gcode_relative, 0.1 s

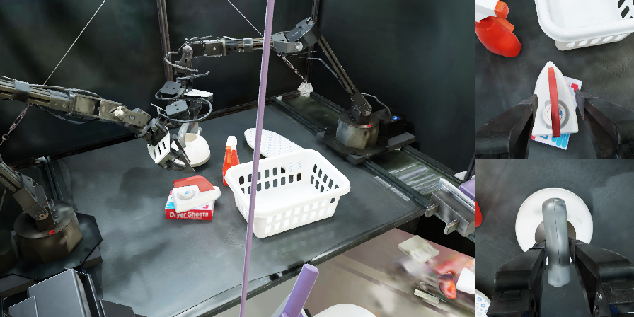R 193 41 129, -17 18 -97, 77 64 -2, 19. L -21 128 146, -16 -66 -73, -97 23 1, 37. Camera -778 414 699, 73 -41 -55, -49 -87 0

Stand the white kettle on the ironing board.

T1 G91 G1 X0.0 Y0.0 Z0.0 A0.0 B0.0 C0.0 S0.0
T2 G91 G1 X0.0 Y0.0 Z0.0 A0.0 B0.0 C0.0 S38.3
